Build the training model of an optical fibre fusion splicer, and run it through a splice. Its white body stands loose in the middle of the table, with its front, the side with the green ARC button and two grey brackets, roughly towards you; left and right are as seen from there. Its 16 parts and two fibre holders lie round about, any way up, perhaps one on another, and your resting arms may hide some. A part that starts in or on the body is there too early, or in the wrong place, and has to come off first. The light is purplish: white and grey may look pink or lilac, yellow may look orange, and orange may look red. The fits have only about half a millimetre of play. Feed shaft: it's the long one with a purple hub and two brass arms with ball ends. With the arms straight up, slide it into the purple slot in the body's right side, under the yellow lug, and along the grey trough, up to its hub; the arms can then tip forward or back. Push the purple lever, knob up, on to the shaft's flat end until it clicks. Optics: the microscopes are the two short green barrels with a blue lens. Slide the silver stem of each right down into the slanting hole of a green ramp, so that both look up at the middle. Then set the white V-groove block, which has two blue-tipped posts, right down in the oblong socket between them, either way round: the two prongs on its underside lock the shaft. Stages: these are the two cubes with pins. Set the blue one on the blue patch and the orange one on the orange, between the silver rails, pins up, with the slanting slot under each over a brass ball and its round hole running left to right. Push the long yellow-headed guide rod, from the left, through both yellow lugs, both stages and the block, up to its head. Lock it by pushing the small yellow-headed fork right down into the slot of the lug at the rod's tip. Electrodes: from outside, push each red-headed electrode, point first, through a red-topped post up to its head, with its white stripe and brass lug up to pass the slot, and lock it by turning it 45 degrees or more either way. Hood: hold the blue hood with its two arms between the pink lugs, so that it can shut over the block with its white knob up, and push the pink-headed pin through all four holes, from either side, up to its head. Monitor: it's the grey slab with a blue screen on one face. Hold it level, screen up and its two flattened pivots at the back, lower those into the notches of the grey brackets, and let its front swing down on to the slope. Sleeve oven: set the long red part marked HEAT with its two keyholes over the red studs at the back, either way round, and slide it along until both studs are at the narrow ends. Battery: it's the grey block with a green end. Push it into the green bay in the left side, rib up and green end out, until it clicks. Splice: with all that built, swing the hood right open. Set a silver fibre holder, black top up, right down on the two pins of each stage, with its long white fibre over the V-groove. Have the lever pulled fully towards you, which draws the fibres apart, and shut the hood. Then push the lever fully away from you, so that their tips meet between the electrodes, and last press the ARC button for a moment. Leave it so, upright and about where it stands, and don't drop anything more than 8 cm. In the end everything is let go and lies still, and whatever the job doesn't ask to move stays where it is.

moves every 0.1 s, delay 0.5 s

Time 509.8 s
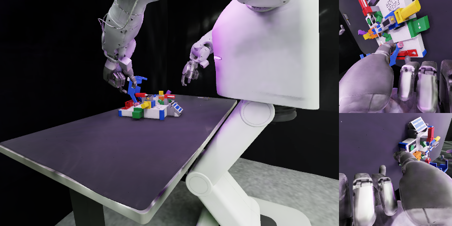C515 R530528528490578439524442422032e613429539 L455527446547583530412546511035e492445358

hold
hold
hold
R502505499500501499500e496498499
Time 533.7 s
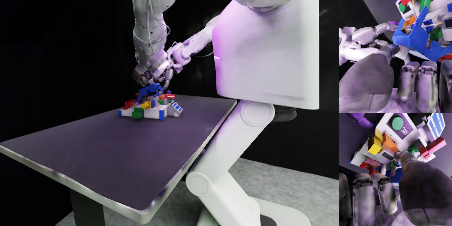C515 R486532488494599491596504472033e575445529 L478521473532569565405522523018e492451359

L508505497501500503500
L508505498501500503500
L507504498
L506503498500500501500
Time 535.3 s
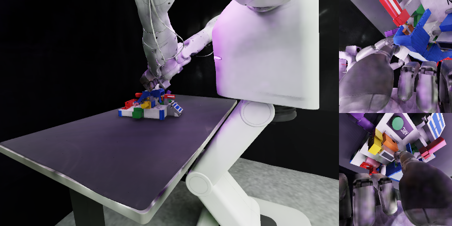C515 R486532488494599491596504472033e575445529 L484527471521570568403505525018e491451362

L505503498
L504502499
L503501499
L503500499
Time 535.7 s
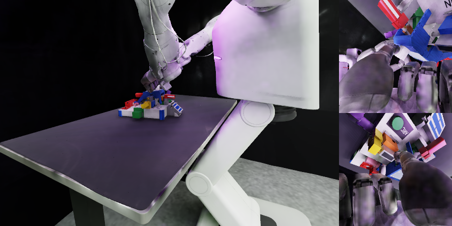C515 R486532488494599491596504472033e575445529 L485528471519570568403502524018e491451362

L503500499
L503501499
L502500499
hold
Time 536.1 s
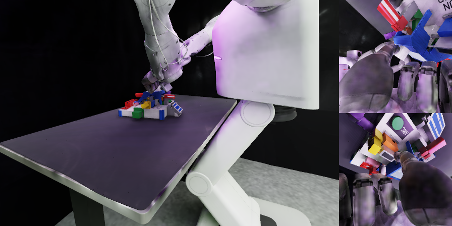C515 R486532488494599491596504472033e575445529 L486529470518571569403500524018e491451363

hold
L501500500500500500521
L501500500500500500521
L501499501501500500510
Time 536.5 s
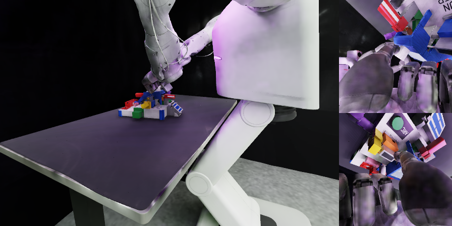C515 R486532488494599491596504472033e575445529 L486529470518571568403501524018e491451363

L500499501
hold
hold
hold
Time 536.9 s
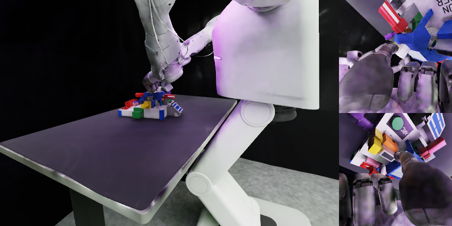C515 R486532488494599491596504472033e575445529 L486529470518571568403501524033e491451362

L499495498
L499490496
L498488495
L498487494
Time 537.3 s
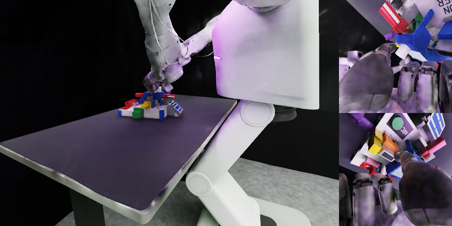C515 R486532488494599491596504472033e575445529 L487529470518571569403501524034e491451362

L498487494
L498491496
L499497498
hold
hold
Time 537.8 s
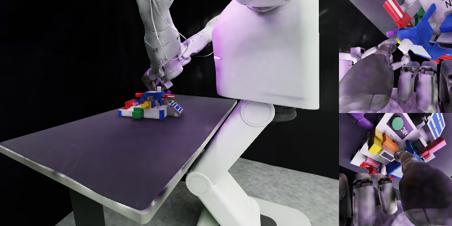C515 R486532488494599491596504472033e575445529 L486524468518570569403501524034e491449359

hold
R503500502499501502500e507504504
R510499508496503509500e525514515
R518495517494505515500e546522523
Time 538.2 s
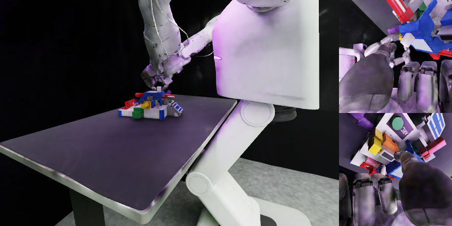C515 R486532488494599491596504472033e577446530 L486522467518570569403501524034e492447357

R523488524494507518500e559523523
R523484526496507518500e557517517
R518488520498505512500e540509509
R508495508500503504500e516503503
R501499501
hold
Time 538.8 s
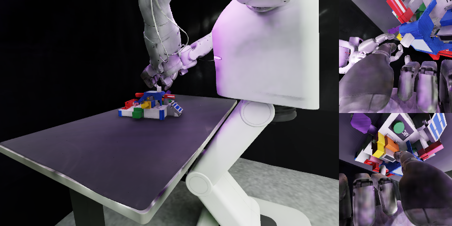C515 R491528494473595485591521465033e589451536 L486522467518570569403501524034e492447357

hold
hold
R501502503500499502500e503502500
R503507511502497507500e510506501
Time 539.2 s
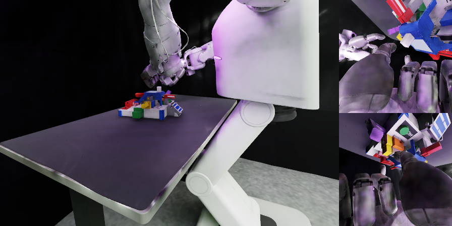C515 R496525499462592486587530461033e601455539 L486522467518570569403501524034e492447357

R508513517504494511500e516509501
R514517517506491511500e519510501
R517517513506491509500e518508500
R514512507504494505500e512505500
R507506503501498502500e505502500
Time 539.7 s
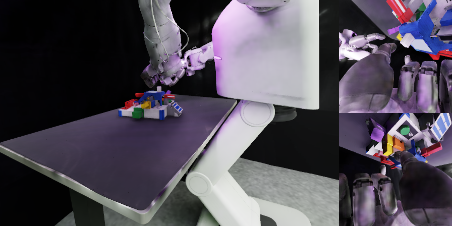C515 R496526501458590486586535463033e604456539 L486522467518570569403501524034e492447357

R501501501
hold
hold
hold
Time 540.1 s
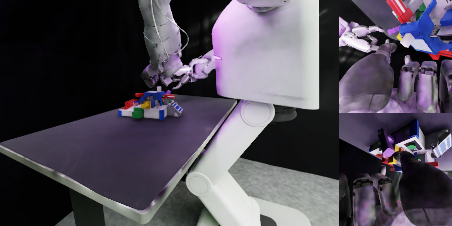C515 R502532506448584487584549477033e609459540 L486522467518570569403501524034e492447357

R499503499500500500505
R497505499500500500505
R497506500
R497505500
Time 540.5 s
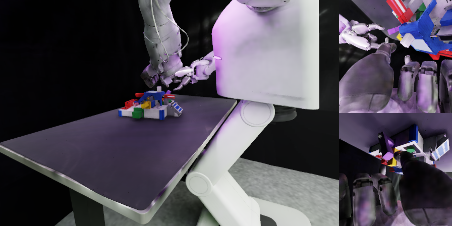C515 R502533506447584487584549476033e610459540 L486522467518570569403501524034e492447357

R497505499
R498504499
R498503500
R498503500
R499503499
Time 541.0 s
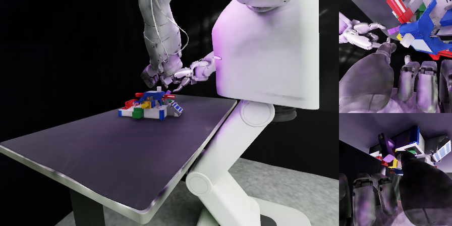C515 R501535506447584487584549476036e608460539 L486522467518570569403501524034e492447357

R499503500e502507499
R498503500e503507499
R499504500
R499503499
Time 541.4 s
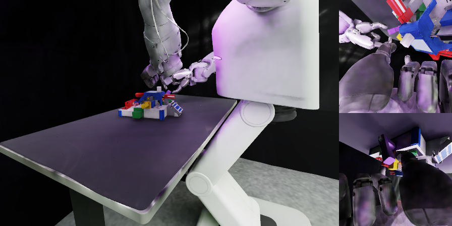C515 R500536506447584487584549476036e607461539 L486522467518570569403501524034e492447357

R499502499
R498503500
R499502500
R499501499
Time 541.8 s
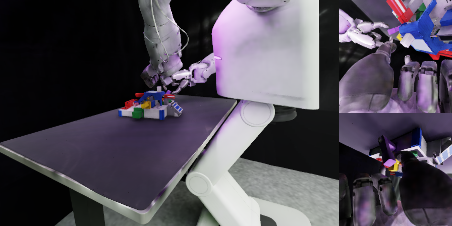C515 R499537506447584487584549476036e607463539 L486522467518570569403501524034e492447357

R499502500
R499503500
R499503499
hold
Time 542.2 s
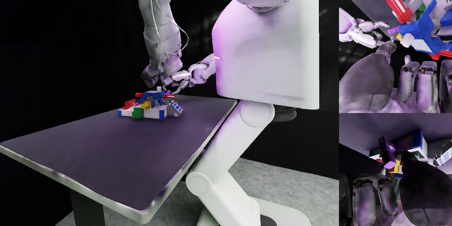C515 R499538506447584487584549476036e606464538 L486522467518570569403501524034e492447357

Re504504499
Re504504499
hold
hold
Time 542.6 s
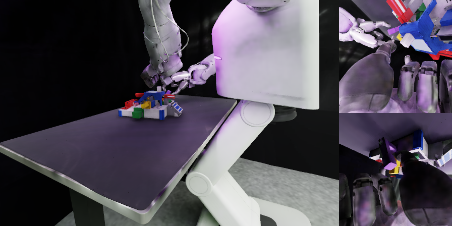C515 R498539506447584487584549476036e606465538 L486522467518570569403501524034e492447357

hold
hold
R500500500500499499476
R500500500500499499476
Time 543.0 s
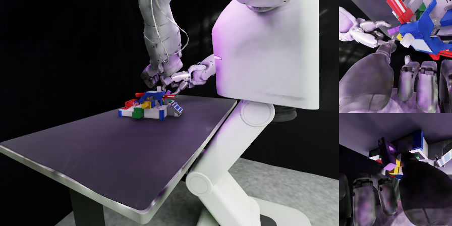C515 R498540506447584487584549476036e606465538 L486522467518570569403501524034e492447357

R500499501500500500490
hold
hold
hold
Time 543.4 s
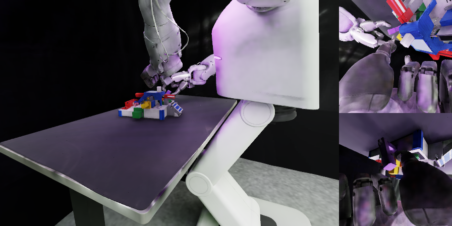C515 R498540506448584487584549477024e606465538 L486522467518570569403501524034e492447357

R495498501498500493506
R490496503496500485500
R488495503496500483500
R488495503496500483500
R493497502497500491500
R493498502497500491500
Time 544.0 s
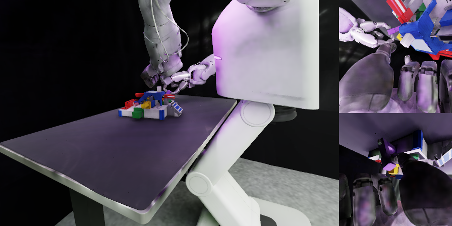C515 R497539506452586486586544476020e605465538 L486522467518570569403501524034e492447357

R490498503497500487500
R491498502498500490500
R492499502498500492500
R492500502497500490500
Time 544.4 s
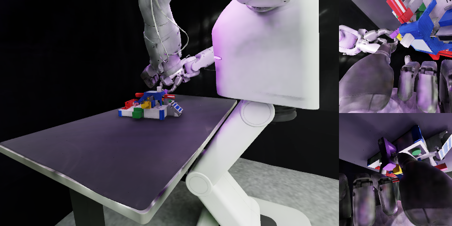C515 R494538507472594480594523474020e599462538 L486522467518570569403501524034e492447357

R492500502497500490500
R494499501498500494500
R494500501499500495500
R493500502499500494500
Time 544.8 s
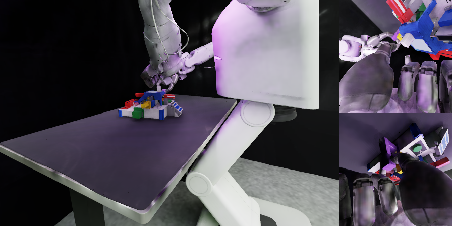C515 R491538508488596476596506474020e593460536 L486522467518570569403501524034e492447357

R493500502499501494500
R493501502499501495500
R494501502499500495500
R495500502
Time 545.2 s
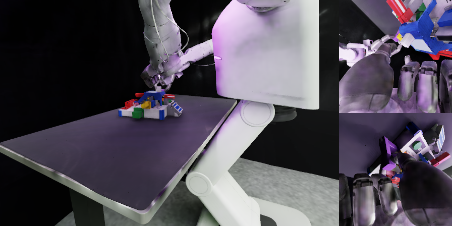C515 R489538509500596472596492474020e587460534 L486522467518570569403501524034e492447357

R495500502500500498500
R494501502499500497500
R494501502499500497500
R494501502500501497500
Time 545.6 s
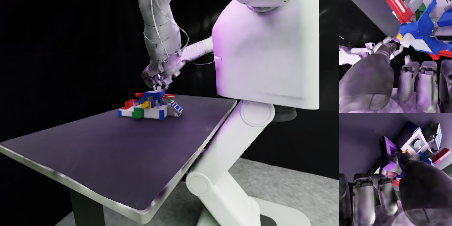C515 R487539509510595470595482474020e582460532 L486522467518570569403501524034e492447357

R494501502500501497500
R494501502500500497500
R494502502500500497500
R494502502500500498500
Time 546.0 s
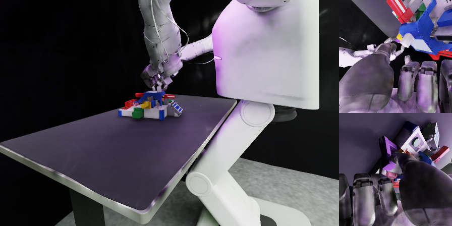C515 R486539509516593468594475475020e578460530 L486522467518570569403501524034e492447357

R494502502500500498500
R494502502500500497500
R494502502500500497500
R495501502
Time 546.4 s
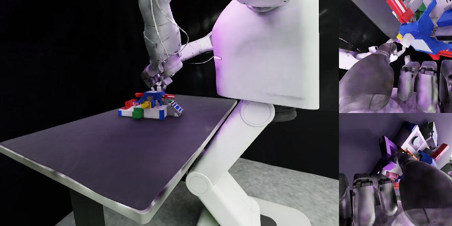C515 R485540510522591466592468475020e574460527 L486522467518570569403501524034e492447357

R496501502
R497501502
R497501502
R497501502
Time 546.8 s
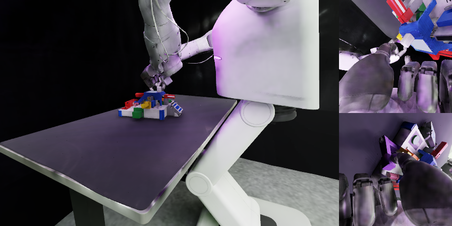C515 R484540510528589464589462476020e571460524 L486522467518570569403501524034e492447357

R497501502
R497501502
R497501502
R497500502
R497500502
R497501502
R497501502
R497501502
R497501502501501502521
R497500502501501502521
R500500500500500500511
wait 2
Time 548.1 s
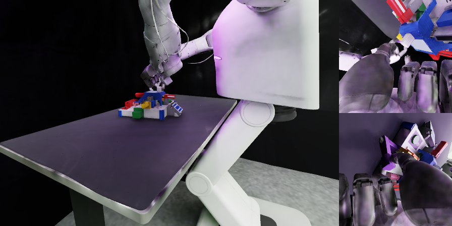C515 R484540510529589465589462476020e569461523 L486522467518570569403501524034e492447357

hold
hold
R498495502
R496490503
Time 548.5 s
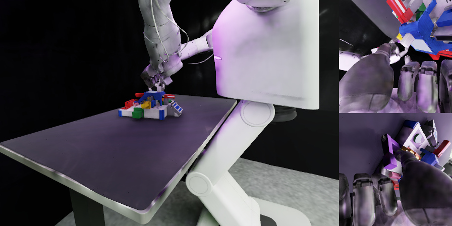C515 R483540510527590465590464475035e569460523 L486522467518570569403501524034e492447357

R495487502
R496487502
R495487503
R496490502
R498495500
hold
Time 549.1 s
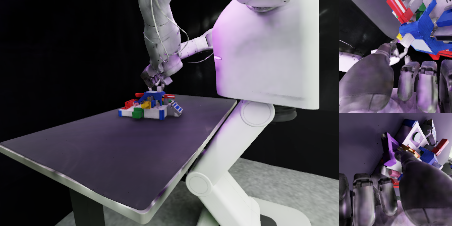C515 R482537511527590465590464475035e569459523 L486522467518570569403501524034e492447357

hold
hold
R501498499e502499502
R503494497499499502500e506497506
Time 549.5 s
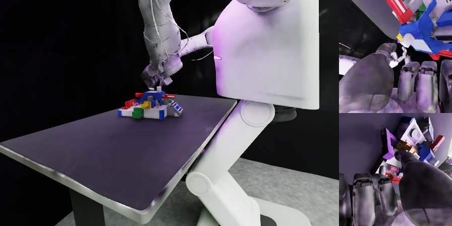C515 R481533512527590465590464475035e568457523 L486522467518570569403501524034e492447357

R505488494499498504500e513494511
R508481492499498505500e518492515
R510476489498497506500e522490517
R513472487498497507500e525489517
R516469485499497507500e529489517
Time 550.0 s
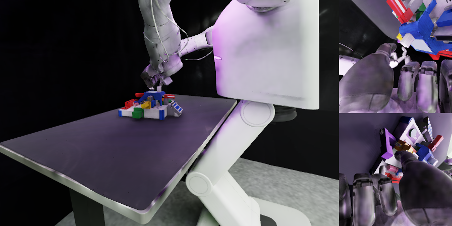C515 R481532511526590465590464476036e570456525 L486522467518570569403501524034e492447357

R517469485499497508500e529490515
R517471486499497508500e528491513
R516474487500498506500e524493510
R513480490500499505500e518494507
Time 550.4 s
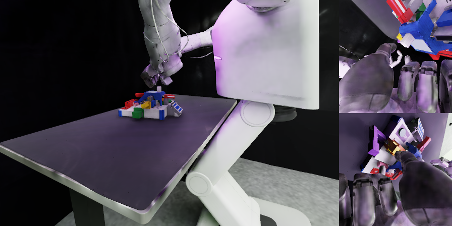C515 R486522505520591463594472482036e579453531 L486522467518570569403501524034e492447357

R508489494500499503500e511496504
R503496499e504499501
hold
hold
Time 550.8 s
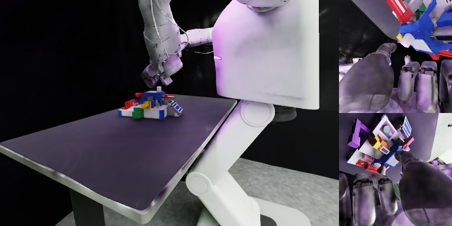C515 R493509498512592463597482487036e589449536 L486522467518570569403501524034e492447357

hold
hold
R506521495500502498500e500505500
R522566484502506495500e501516499
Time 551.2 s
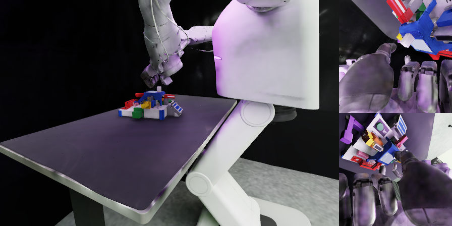C515 R495506497510593463598485487036e593449538 L486522467518570569403501524034e492447357

R540594474502509492500e503523499
R539572477501508492500e502518499
R519530489500503496500e501508499
R502504498
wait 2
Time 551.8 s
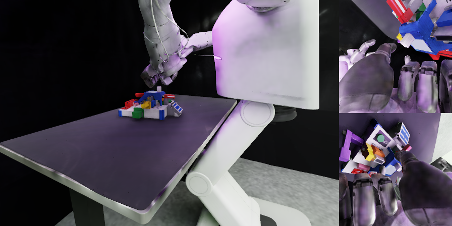C515 R504530491513593465595479479036e593452538 L486522467518570569403501524034e492447357

hold
R500503499
R500506500
R500507500
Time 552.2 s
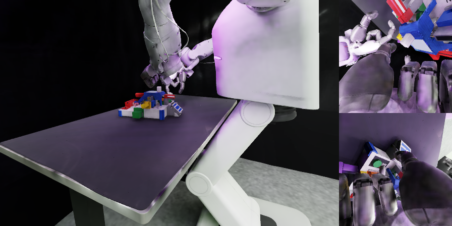C515 R509538488515592464594475476036e594456537 L486522467518570569403501524034e492447357

R500507500
R500506500
R500505500
R500504500
R500504500
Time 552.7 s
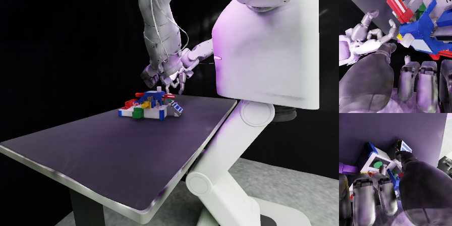C515 R509540488515592464594476476036e593456537 L486522467518570569403501524034e492447357

R500503500
R500503499
R500503500
R500503500
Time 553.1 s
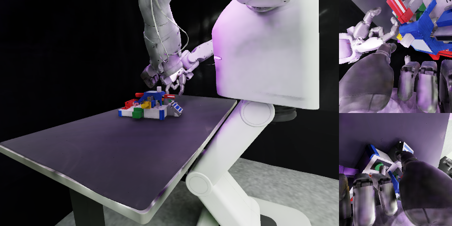C515 R509542488515592464594476476036e593457537 L486522467518570569403501524034e492447357

R500502500
R500503500
R500503500
R501503500
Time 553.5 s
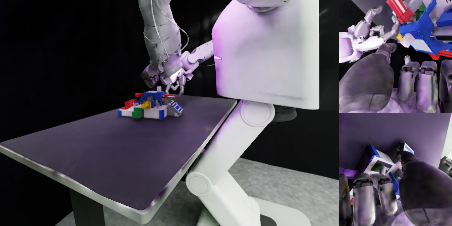C515 R508543488515592464594476477036e592458537 L486522467518570569403501524034e492447357

R501503500
R500503500
R500503500
R500503500
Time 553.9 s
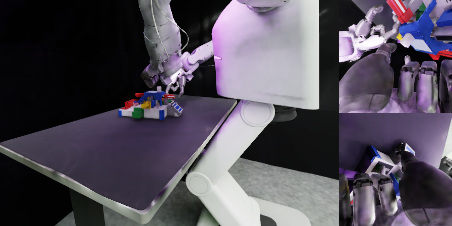C515 R508544488515592464594476476036e592458536 L486522467518570569403501524034e492447357

R500503500
hold
hold
hold
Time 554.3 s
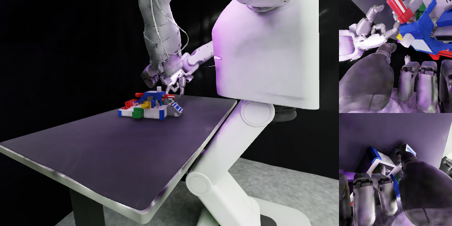C515 R509545488515592464594476477036e592459536 L486522467518570569403501524034e492447357

hold
R500495500 L500495497
R500489500 L500490493
R500486500 L499489492
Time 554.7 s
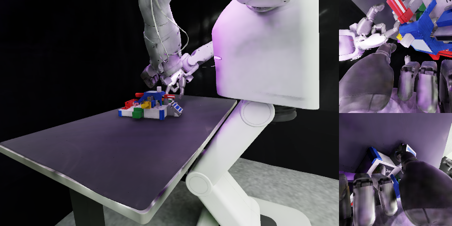C515 R508545488515592464594475477036e592459536 L486522467518570569403501524034e492447356

R500491501 L499493495
R500491501 L499495496
R500488500 L500495496e501491499
R500486501 L499495496e501490500
R500486501 L500494497
R500487501 L500495497
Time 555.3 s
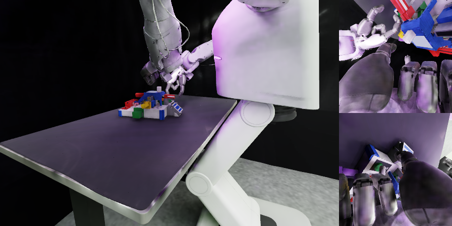C515 R509541488515592464594476477036e593457537 L486518465518570569403501524034e493445354

R500487501 L500495497
R499488501 L500496497
R499493500 L499498498
R500494500 L499498498e500493501
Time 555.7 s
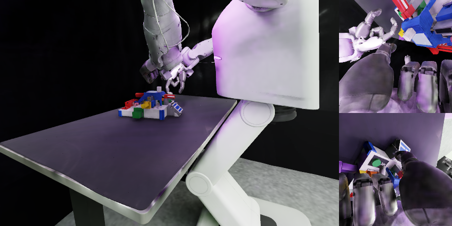C515 R509536488515592464594476477036e594455538 L485516463518570569403501524034e493442352

R501492501 L500497498e501491501
R500491501 L501496499
R500492501 L500497498
R500493500 L500497498
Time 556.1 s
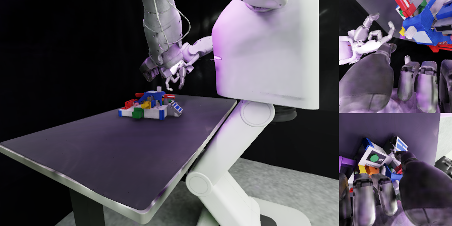C515 R508531488515592464594476477036e595453538 L485514462518570569403501524034e494441351

R500494500 L500497498
R500495501 L500498498
R500495501 Le500494502
R500495500 L500499499e500493503
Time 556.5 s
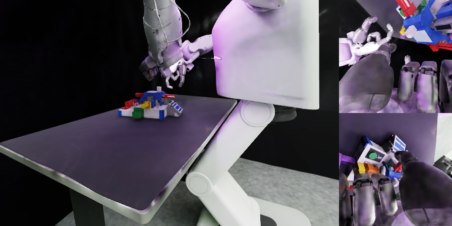C515 R509528488515592464594476477036e596452538 L485513461518570569403501524034e494439350

R500496500 L500497500
R500496501 L500498499
R500496501
R500497500 L500499499
